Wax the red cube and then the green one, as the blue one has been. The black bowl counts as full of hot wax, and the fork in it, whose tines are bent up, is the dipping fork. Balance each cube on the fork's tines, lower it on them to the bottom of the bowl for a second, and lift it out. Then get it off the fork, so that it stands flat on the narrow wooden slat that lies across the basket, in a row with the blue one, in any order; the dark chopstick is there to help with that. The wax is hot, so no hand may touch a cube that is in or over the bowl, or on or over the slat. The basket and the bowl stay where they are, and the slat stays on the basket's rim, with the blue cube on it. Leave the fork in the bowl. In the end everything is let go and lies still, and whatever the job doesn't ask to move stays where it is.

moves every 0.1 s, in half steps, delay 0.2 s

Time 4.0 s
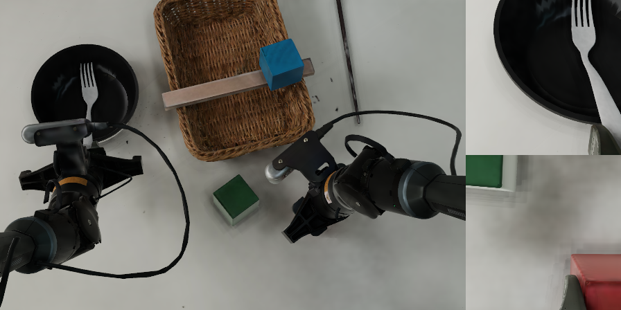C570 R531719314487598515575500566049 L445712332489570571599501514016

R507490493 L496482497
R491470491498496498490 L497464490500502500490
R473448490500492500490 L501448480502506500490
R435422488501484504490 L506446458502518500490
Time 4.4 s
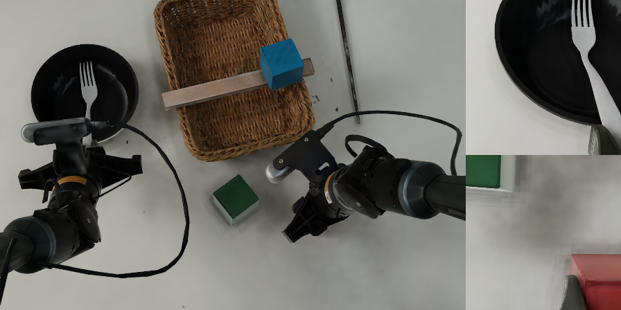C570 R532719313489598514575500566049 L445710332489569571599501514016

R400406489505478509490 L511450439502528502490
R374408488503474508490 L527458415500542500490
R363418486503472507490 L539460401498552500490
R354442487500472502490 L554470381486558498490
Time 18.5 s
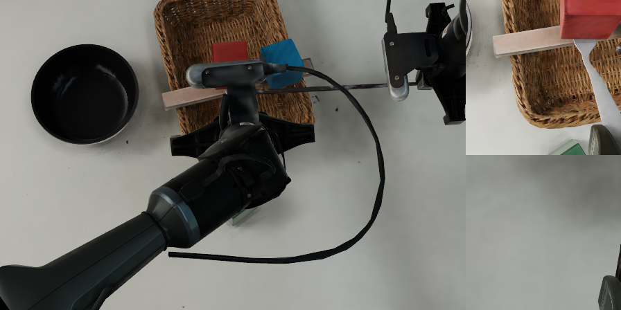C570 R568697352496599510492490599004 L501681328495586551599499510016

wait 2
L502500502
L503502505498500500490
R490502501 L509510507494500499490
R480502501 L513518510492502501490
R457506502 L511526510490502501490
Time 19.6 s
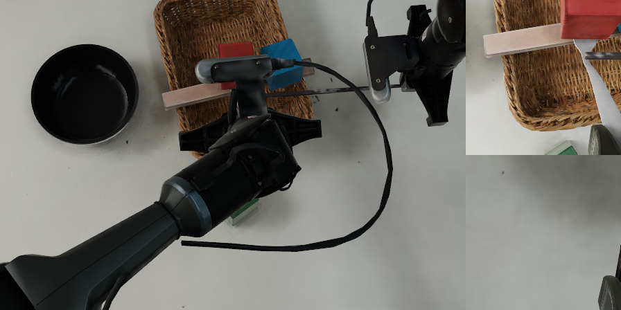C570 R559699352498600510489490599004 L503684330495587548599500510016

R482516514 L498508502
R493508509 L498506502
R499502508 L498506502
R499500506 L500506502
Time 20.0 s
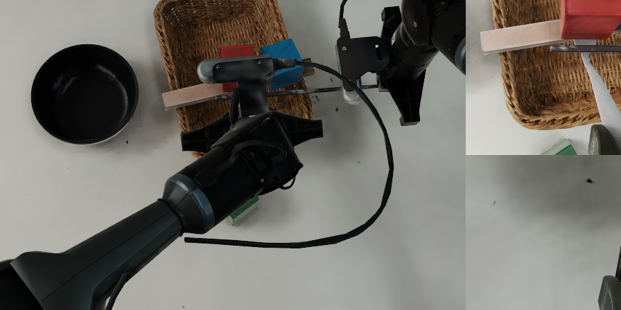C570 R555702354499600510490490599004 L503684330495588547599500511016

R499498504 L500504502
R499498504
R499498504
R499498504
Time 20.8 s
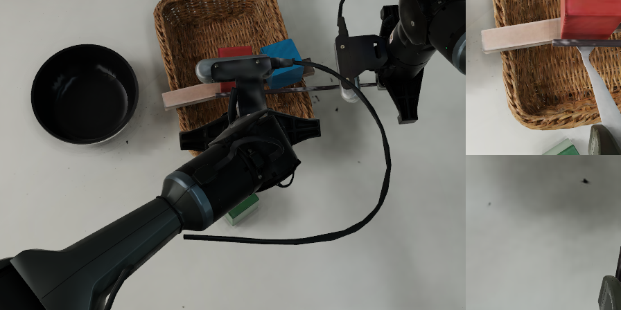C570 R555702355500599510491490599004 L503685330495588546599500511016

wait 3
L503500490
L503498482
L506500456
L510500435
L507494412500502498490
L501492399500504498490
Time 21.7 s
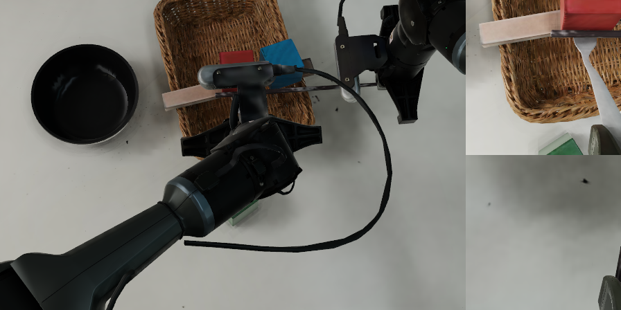C570 R555702355500599510491490599004 L504686325496589546600500510016

L476482400501518494490
L453476404499530492490
R507498497 L424476412501544490490
R513496494 L406480413502556488490
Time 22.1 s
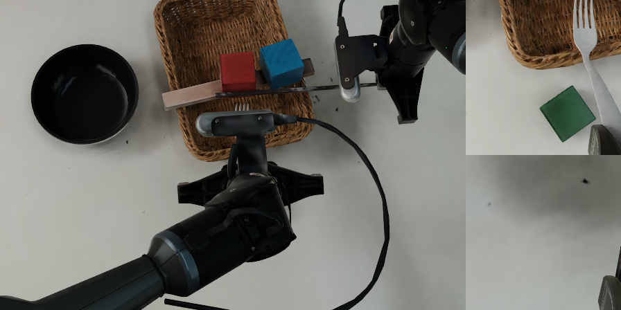C570 R555702355500599510491490599004 L501684310502589546600497502016

R523486479499504504497 L395498416504558488490
R530476464499508508497 L393512420507554491490
R533464456500520514497 L395536430508546497490
R526458457501532522497 L397552443510540501490
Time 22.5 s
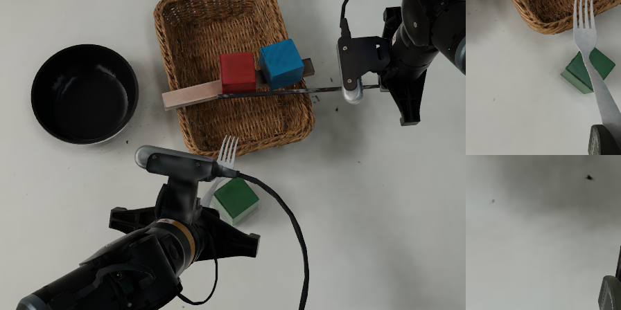C570 R557701352499600509493491599004 L485681296521588543596491472016

R518466470500550524497 L405566462511530506490
R513474484500564526497 L409570475511522510490
R508496499497572522497 L429560488511512510490
R509514509495576518497 L444546494509508507490
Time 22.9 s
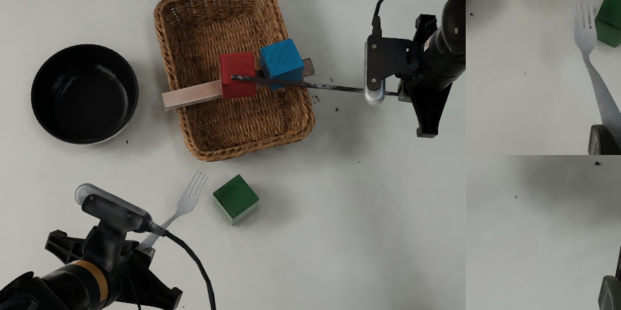C570 R561696347491599510516492598004 L468691289527586543589495454016

R506540513493578509497 L470526498506504503490
R504562513487578504497 L486512498
R497592506480576497497 L497504495
R494606501479572491497 L499504494
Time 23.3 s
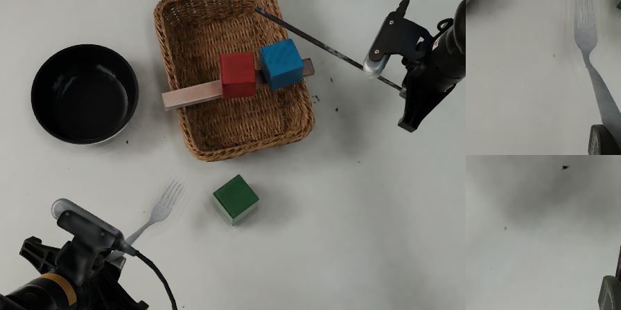C570 R562700349489599511556497583004 L461696289526585545587500450016

R488606498481560489497 L497504493
R486598500486548488497 L497504493
R488576502491532491497 L499504494
R491556505497520493497 L499502496
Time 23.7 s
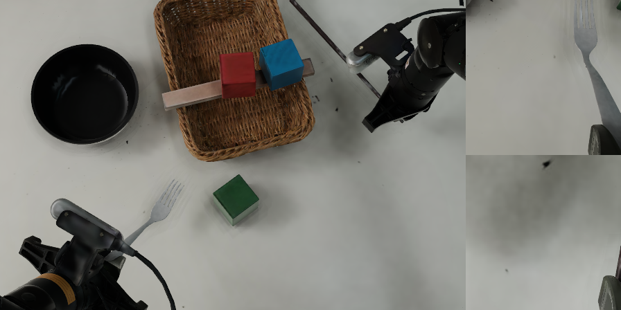C570 R561717348498600500582502558004 L461696288526585545587500450016

R495532505500508498497
R497518506
R497508506504500501517
R497504504502500500517
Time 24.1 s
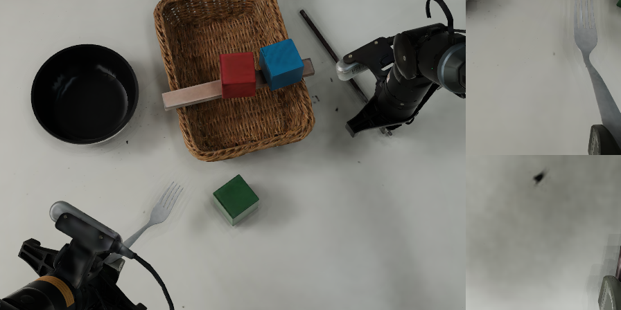C570 R560725348501600497586501551004 L461697288526585545587500450016

R500502502502500500512
hold
hold
hold
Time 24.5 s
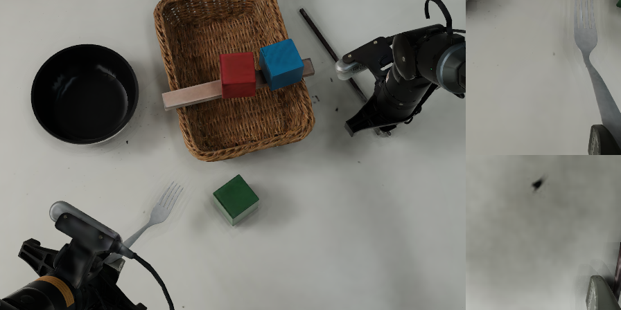C570 R560725348501600498586500551019 L461697288526585545587500450016

R496494497
R495484493
R477468478502498500508
R461450464504496501508
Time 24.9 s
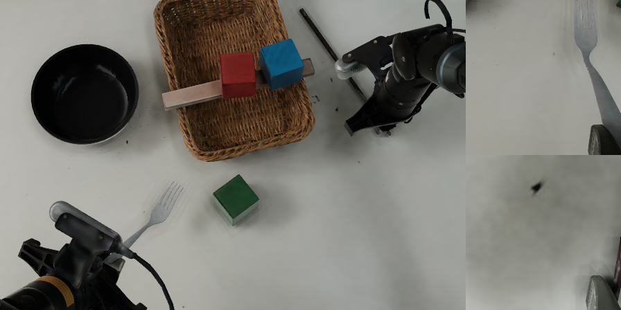C570 R559725348501600499586500551019 L461697288526585545587500450016

R432440440508496501517
R412440422510494501513
R396446412512494504520
R388452411515494506514
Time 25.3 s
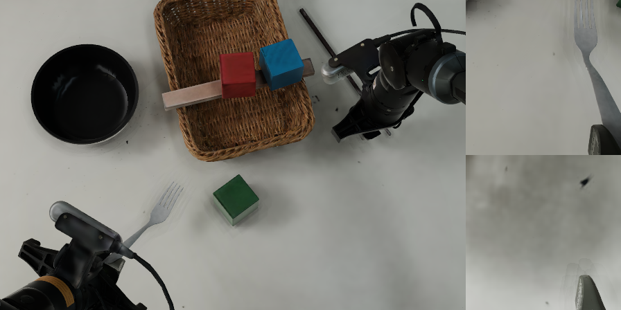C570 R550717341500600503585498553038 L461697288526585545587500450016

R381456418519496511521
R378460422520496513515
R376462423520496517517
R374464425519494519510
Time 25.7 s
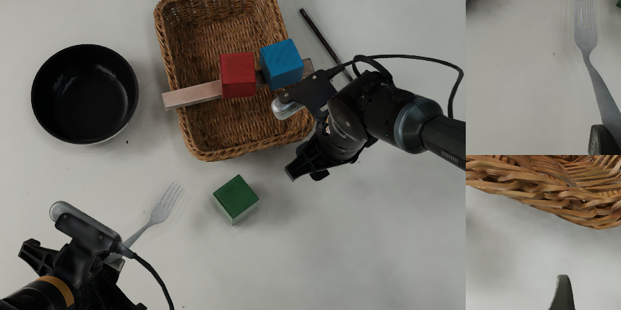C570 R530710327497599511582496557065 L461697288526585545587500450016

R385466431517494521508
R394468438515494520500
R423474456512496516500
R444478472510498514500
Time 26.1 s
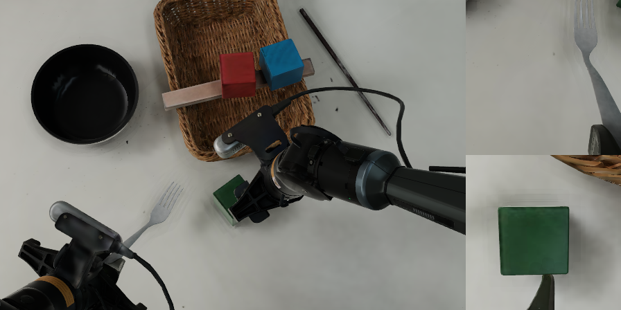C570 R511706315487597520580498560077 L461697288526585545587500450016

R467482489507500509500
R482484499505500507500
R492486503
R493488503
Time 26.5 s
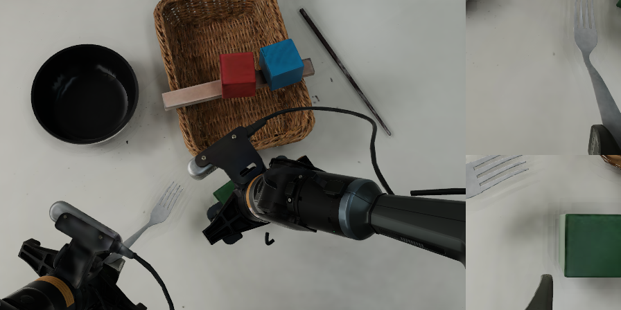C570 R505705311483596523580499561077 L461697288526585545587500450016

R493490503
R493490503
R495490503
R496490501
R498494502
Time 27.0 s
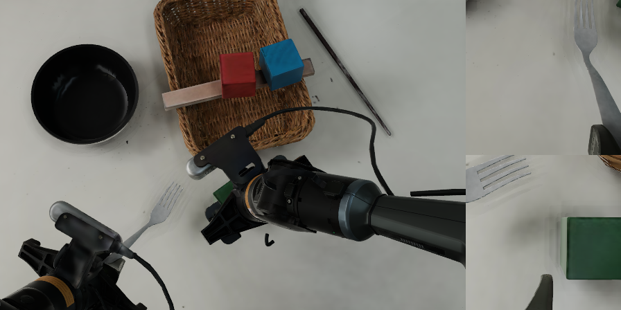C570 R504705311482595524579500561077 L461697288526585545587500450016

hold
hold
hold
R497510504
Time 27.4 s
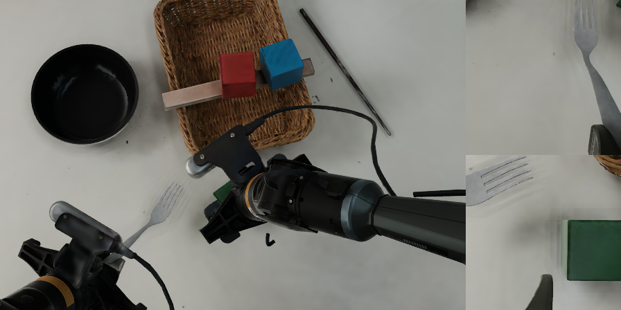C570 R504704311481595524579500561077 L461697288526585545587500450016

R495522507
R490548513
R489574519
R489584519
R493582521
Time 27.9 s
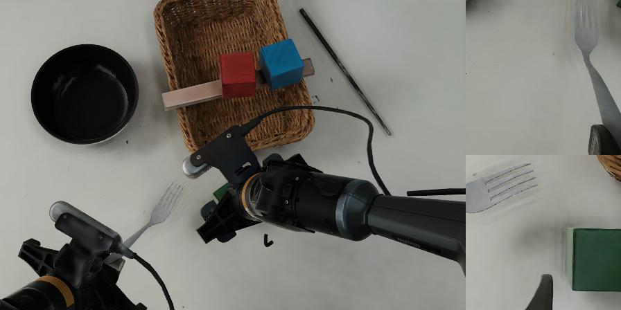C570 R501708312480595525579501562077 L461697288526585545587500450016

R496562516
R498546512
R501528508498502498462
R505520505498502498462
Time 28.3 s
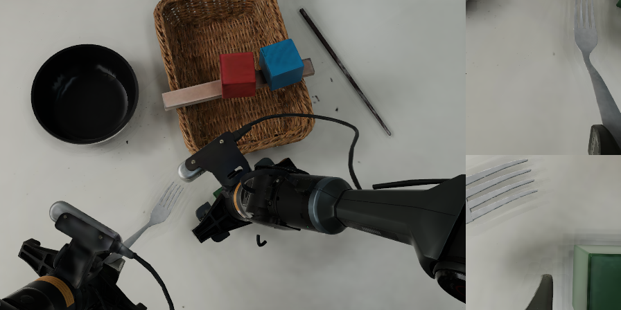C570 R500718315480595525579500562077 L461697288526585545587500450016

R508516503498502498476
R508514501496502497492
R508514501497502495492
R508516501497504495491
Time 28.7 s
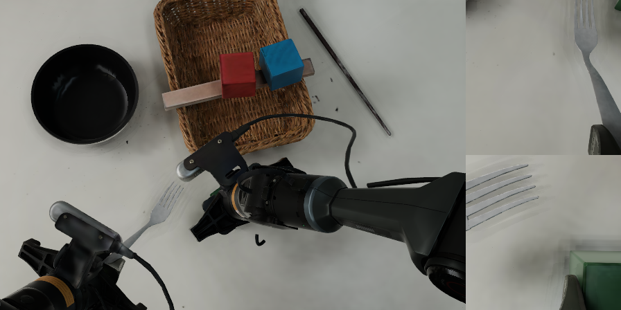C570 R499718315479595525579501562049 L461697288526585545587500450016

R508508499
R508500497499500496490
R499484492499492496490
R488466486499486496490
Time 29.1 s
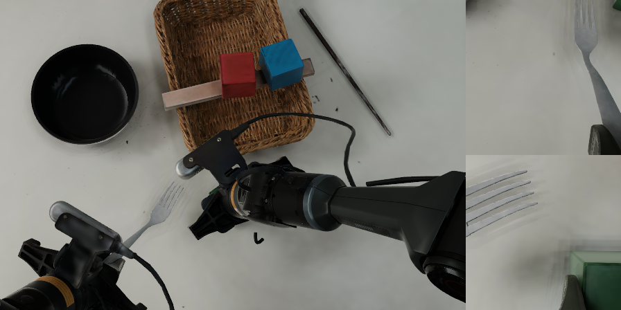C570 R499718316479595525579501561049 L461697288526585545587500450016

R463444478499470496490
R442424471500458498490
R430424466500452500490
R431430464500450502490
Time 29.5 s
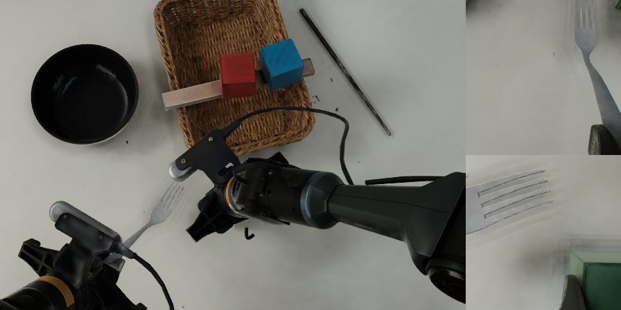C570 R495713314479595522571499571049 L461697288526585545587500450016

R448450470500460500490
R463466476500470500490
R482482485498484500490
R492492489498492500490
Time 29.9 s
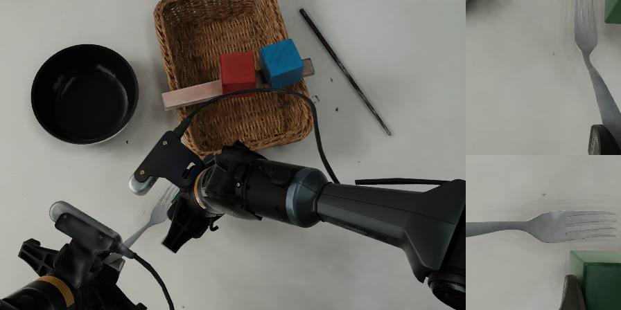C570 R485704310473595517553500585049 L461697288526585545587500450016

R497498492
R499500492
R499500492
R499500492
